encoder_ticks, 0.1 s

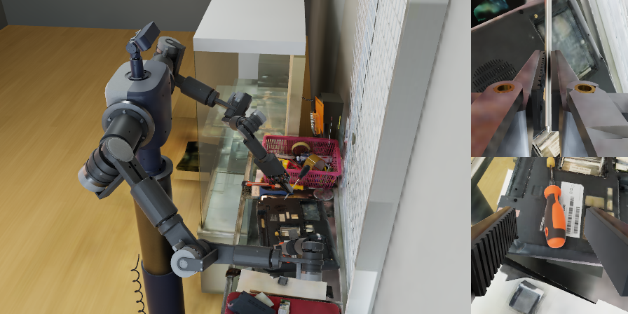R joints -41 61 76 -51 75 111 -104, 552 -308 131, -16 69 -71, 96 27 4, 51. L joints 18 107 142 66 -17 -109 58, 550 5 135, 53 14 -84, 81 -39 45, 5. Camera 493 -1498 1308, -8 82 -56, 99 10 0
1577,2737,2910,1473,2899,3310,866,51,2257,3271,3666,2797,1857,805,2710,5

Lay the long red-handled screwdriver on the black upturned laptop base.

1577,2737,2910,1473,2899,3310,866,52,2252,3307,3766,2823,1794,839,2672,0
